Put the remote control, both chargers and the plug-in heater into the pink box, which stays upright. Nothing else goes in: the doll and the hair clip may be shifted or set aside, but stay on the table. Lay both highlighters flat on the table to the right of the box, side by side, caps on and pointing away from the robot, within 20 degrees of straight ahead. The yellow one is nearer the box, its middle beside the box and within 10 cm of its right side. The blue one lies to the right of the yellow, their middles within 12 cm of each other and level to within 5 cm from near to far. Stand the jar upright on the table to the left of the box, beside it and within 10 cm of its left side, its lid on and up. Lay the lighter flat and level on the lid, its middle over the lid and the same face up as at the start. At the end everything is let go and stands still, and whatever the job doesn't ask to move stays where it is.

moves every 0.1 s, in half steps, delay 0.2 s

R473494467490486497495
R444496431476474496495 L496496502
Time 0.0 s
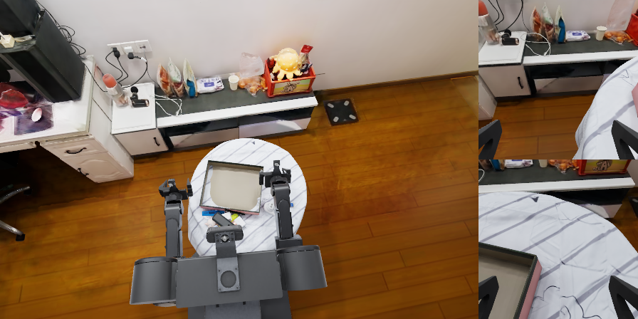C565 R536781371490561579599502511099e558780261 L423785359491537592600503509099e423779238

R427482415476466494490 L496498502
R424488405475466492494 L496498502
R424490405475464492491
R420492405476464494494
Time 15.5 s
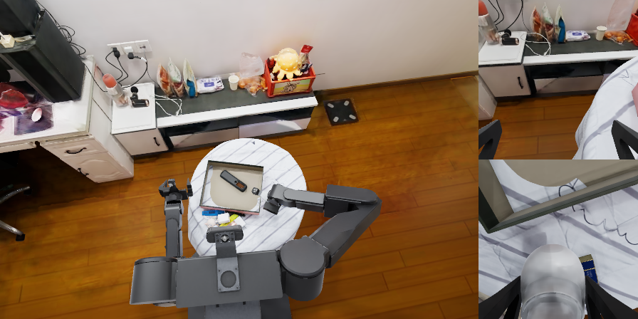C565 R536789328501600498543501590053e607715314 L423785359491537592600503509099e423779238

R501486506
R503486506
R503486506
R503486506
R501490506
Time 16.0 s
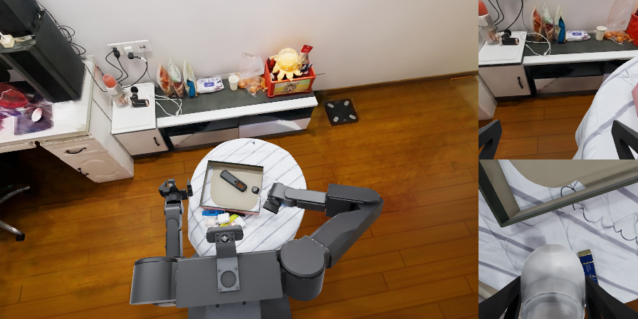C565 R535787329500600499543501590053e608713314 L423785359491537592600503509099e423779238

R500494504
hold
hold
hold
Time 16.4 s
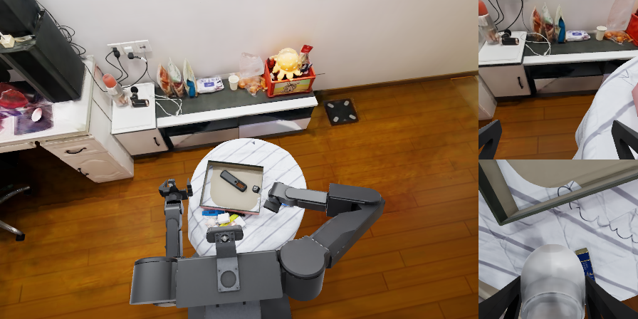C565 R535786329500600500543500590053e608712314 L423785359491537592600503509099e423779238

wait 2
R465492513500488500490
R431486528500478500490
R383484550502468504490
R368490559502466502490
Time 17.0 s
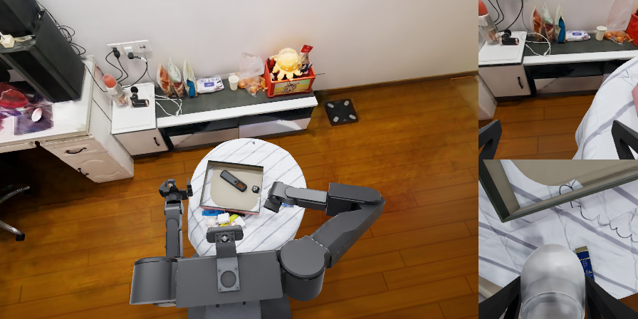C565 R528783332500600499533501594053e601713320 L423785359491537592600503509099e423779238

R403522550502476500490e399498577
R439554535502488500490e421500553
R489578513499496492490
R501582506499500494490
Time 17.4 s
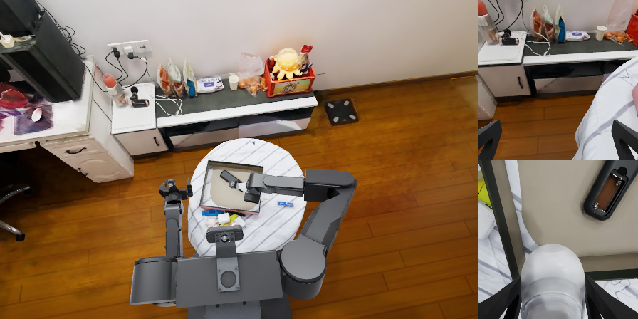C565 R510784339496600501518499598053e588714331 L423785359491537592600503509099e423779238

R501582494
R501578490
R501564492
R501552494
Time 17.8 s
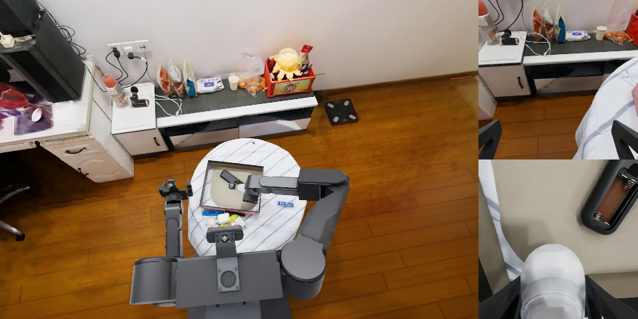C565 R511797341497600501519499598053e584717332 L423785359491537592600503509099e423779238

R499534494
R497522492
R495514493
R495514492
